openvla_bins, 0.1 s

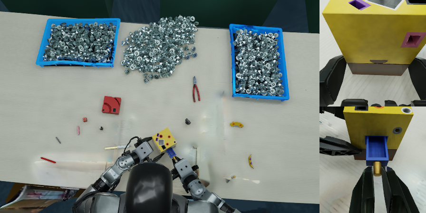R 63 212 1089, -45 -55 71, 85 -49 16, 9. L -10 165 1127, 77 -33 54, 52 82 -25, 72. Camera 1158, 1 -31 -95

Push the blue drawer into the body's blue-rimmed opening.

127 126 129 128 128 128 0 128 128 128 128 128 128 98
